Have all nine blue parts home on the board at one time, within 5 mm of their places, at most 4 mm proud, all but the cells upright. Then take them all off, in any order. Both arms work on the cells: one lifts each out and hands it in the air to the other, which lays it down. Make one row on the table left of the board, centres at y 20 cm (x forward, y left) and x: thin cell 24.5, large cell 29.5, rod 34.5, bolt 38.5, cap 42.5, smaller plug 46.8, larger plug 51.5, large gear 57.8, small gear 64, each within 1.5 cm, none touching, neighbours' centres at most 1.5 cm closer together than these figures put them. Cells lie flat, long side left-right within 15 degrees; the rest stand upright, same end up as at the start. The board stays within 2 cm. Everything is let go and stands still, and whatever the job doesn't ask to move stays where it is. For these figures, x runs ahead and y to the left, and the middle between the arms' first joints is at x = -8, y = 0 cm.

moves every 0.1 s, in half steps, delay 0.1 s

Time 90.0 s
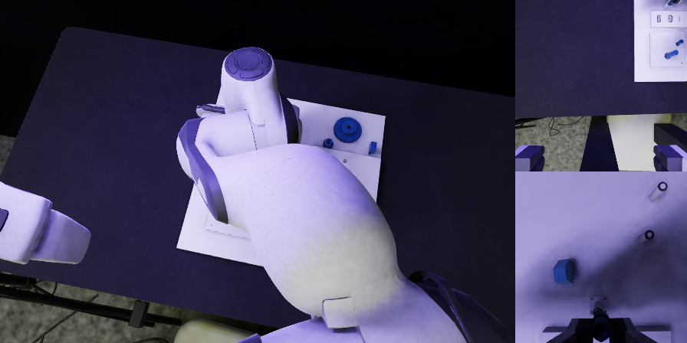C570 R496693337500600500598500480011e518578239 L427626275501600498598499479078e403539163

R498506508
R499504502
hold
hold
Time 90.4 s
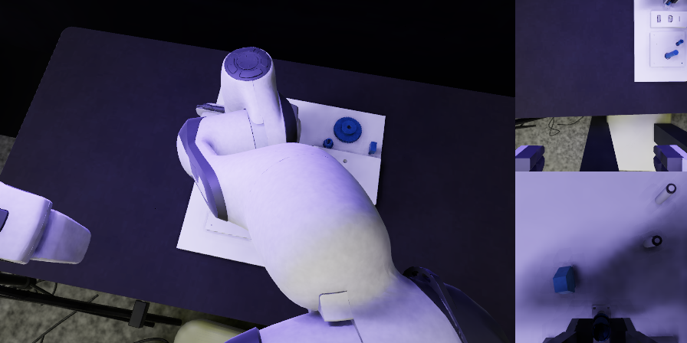C570 R496695338500600500598500480011e518580240 L427626275501600498598499479078e403539163

hold
R500500500
R501504496
R502506494
R502508492
R502508492
R502508492
R502508492
R502508492
R502508492
R502508492
R502508492
R502508492
R501504496
R500498500
R500498500500500500519
R500498500500500500519
R500498500500500500517
hold
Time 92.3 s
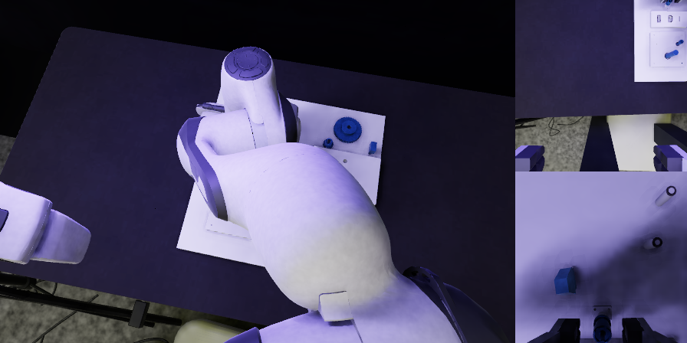C570 R496695338500600500598500480030e518580240 L427626275501600498598499479078e403539163

hold
R501498496
R501496498
R501496498
R502486494
R502476492
R500450492
R500424492
